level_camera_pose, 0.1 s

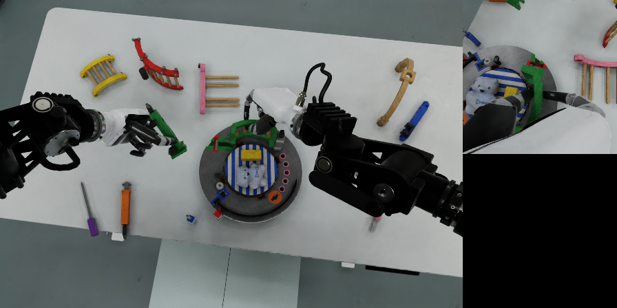R 21 685 278, -63 77 -11, -15 2 99, 8, tips -25 139 199, -32 167 213, -39 127 163, -60 130 156, -82 134 150. L -124 661 234, 92 36 -14, -18 73 66, 15, tips 28 118 189, 30 170 199, 37 127 148, 58 132 142, 80 136 135. Camera 773, -1 96 29, 100 1 0
R505671319437577489485502599008t500500500i500500500m500500500r500500500l500500500 L469665308592536486482573566015t500500500i500500500m500500500r500500500l500500500

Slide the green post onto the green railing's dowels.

R505671319436576489485502599000 L467671310588545487477565572000
